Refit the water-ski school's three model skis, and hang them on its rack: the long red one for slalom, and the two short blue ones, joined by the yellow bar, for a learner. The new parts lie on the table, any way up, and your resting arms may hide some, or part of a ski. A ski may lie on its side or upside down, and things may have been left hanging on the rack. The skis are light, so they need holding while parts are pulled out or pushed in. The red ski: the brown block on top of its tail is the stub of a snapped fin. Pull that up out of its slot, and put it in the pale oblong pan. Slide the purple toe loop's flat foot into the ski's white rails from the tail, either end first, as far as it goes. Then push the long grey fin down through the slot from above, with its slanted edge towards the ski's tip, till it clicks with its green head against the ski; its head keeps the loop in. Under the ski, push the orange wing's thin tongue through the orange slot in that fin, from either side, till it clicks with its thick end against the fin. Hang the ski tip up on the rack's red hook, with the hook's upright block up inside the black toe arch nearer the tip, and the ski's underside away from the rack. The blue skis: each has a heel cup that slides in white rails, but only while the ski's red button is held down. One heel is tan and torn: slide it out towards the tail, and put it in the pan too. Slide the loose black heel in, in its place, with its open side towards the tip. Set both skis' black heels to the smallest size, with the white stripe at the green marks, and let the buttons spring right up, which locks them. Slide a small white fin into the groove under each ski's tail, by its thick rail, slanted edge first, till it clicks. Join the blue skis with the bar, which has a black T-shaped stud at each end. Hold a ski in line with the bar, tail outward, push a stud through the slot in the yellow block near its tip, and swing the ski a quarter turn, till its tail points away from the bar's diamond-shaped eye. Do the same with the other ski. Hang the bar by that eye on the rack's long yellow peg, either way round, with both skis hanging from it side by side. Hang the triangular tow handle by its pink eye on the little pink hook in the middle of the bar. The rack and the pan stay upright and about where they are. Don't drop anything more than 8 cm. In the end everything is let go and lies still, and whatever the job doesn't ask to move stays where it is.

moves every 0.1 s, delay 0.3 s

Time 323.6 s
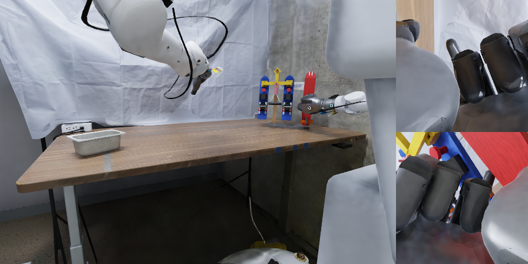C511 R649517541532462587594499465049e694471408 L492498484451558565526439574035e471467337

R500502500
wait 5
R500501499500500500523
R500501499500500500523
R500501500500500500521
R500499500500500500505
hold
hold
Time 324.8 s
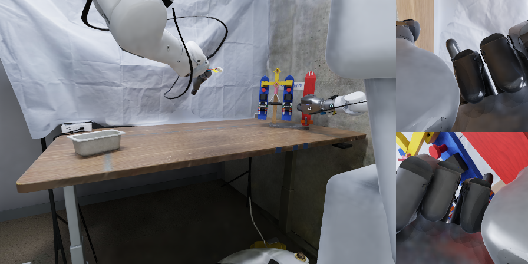C511 R648518540532462587594499465065e694471408 L492498484451558565526439574035e471467337

hold
R495499487
R490499473
R486501463
R487501462
R495489467500503500500e514477493
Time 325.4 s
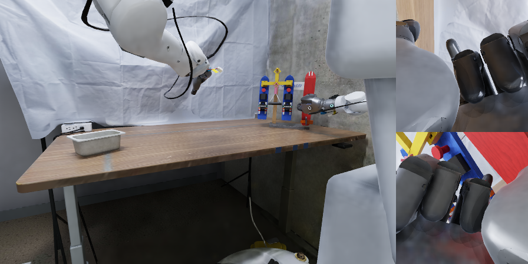C511 R648517538533462586593500464067e695470407 L492498484451558565526439574035e471467337

R502479472501506501500e515472496
R505470478502506501500
R509469482502507501500
R513467485502507501500
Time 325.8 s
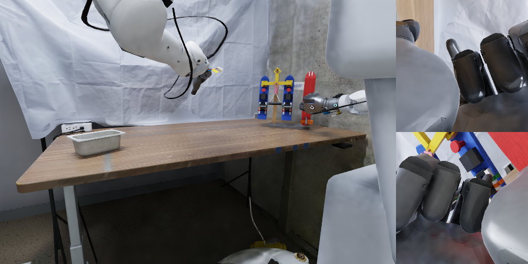C511 R645514525536461585592500461067e699465401 L492498484451558565526439574035e471467337

R513466486502508501500e509479488
R509480491501505500500e506485494
R500494495
R500501498
